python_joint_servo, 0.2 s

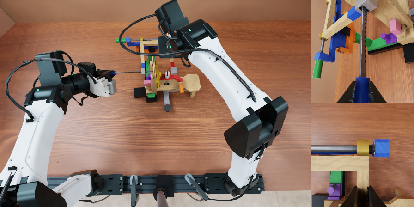R joints 29 118 114 -59 10 24, 454 -30 204, 48 6 -88, 6 -100 -4, 12. L joints 7 80 57 -28 45 97, 357 178 212, 54 -64 -54, -72 -1 -70, 13. Camera 62 30 787, 31 0 -95, -1 -100 0
right.servo_j([0.514, 2.056, 1.995, -1.029, 0.178, 0.418])
right.gripper.move(0.012)
left.servo_j([0.122, 1.388, 0.989, -0.483, 0.793, 1.698])
left.gripper.move(0.013)

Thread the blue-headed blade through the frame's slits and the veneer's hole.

right.servo_j([0.509, 2.053, 1.989, -1.026, 0.179, 0.414])
right.gripper.move(0.000)
left.servo_j([0.104, 1.383, 0.982, -0.468, 0.781, 1.675])
left.gripper.move(0.000)
